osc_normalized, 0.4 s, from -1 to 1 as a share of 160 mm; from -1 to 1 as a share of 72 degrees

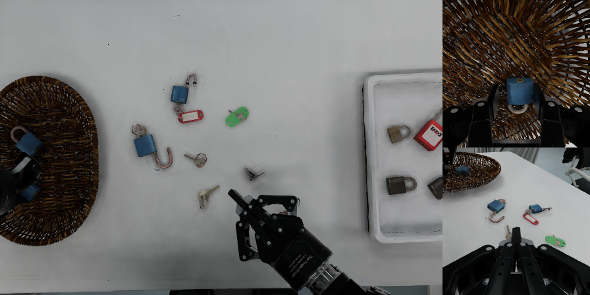R 303 -6 110, 65 68 -34, 75 -63 18, 0. L 313 371 32, 5 7 -100, -80 60 0, 42. Camera 311 5 703, 12 2 -99, 1 -100 -2

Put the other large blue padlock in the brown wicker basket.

[0.000, 0.000, 0.000, 0.000, 0.000, 0.000, 1.00, 0.006, -0.056, 0.369, -0.005, 0.009, -0.054, 0.01]
